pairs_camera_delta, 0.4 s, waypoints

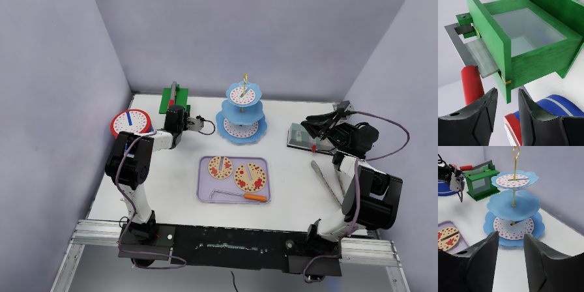R 326 -95 854, -75 -61 26, 66 -61 44, 31. L -213 -141 1051, -3 -48 88, -2 88 48, 26. Camera 921, 1 -56 -83

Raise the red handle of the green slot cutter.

R: position x=+0 y=+0 z=+0 grip=+1 | L: position x=+3 y=-65 z=-52 rotation rx=+3.0 ry=+1.2 rz=+1.3 grip=-1
